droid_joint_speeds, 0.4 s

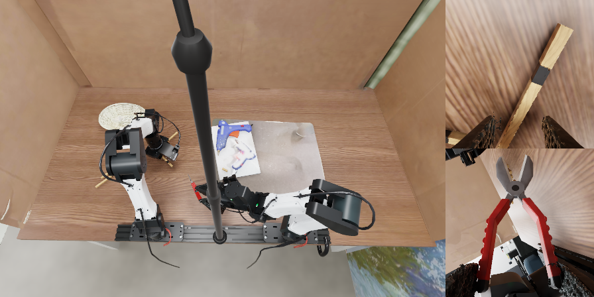R joints 70 74 15 35 -2 110, 116 85 127, 27 88 -38, -44 -24 -87, 57. L joints 6 110 67 -46 0 117, 334 285 27, 1 0 -100, -93 36 -1, 35. Camera -173 -12 991, 49 2 -87, 1 -100 -1

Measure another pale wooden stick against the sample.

[0.00, 0.00, 0.00, 0.00, 0.00, 0.00, 0.39, 0.00, 0.10, 0.04, 0.01, 0.00, 0.00, 0.61]
